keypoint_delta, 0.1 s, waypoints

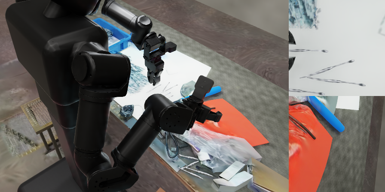R 241 748 692, 47 59 66, 81 1 -58, 94. L 47 876 989, -1 100 0, 64 1 -77, 18. Camera 924, 0 70 71, 100 0 0

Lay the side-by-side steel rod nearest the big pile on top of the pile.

R500500500496500503504500497 L499510500498500504503500496
